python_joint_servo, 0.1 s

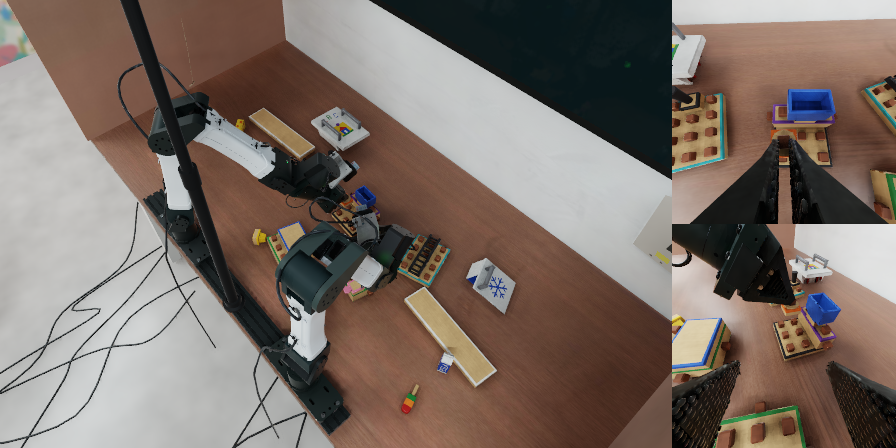R joints 8 95 32 18 -49 -38, 319 -72 87, 35 81 -46, 92 -38 3, 91. L joints -38 98 51 -2 -23 -24, 371 46 94, 71 -7 -70, -9 -100 1, 12. Camera -168 -549 1070, 38 44 -81, 76 -65 0
right.servo_j([0.144, 1.655, 0.567, 0.314, -0.863, -0.664])
right.gripper.move(0.091)
left.servo_j([-0.656, 1.719, 0.884, -0.027, -0.396, -0.424])
left.gripper.move(0.012)

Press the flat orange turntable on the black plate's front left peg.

right.servo_j([0.132, 1.671, 0.569, 0.302, -0.902, -0.669])
left.servo_j([-0.676, 1.716, 0.845, -0.007, -0.408, -0.440])
left.gripper.move(0.000)
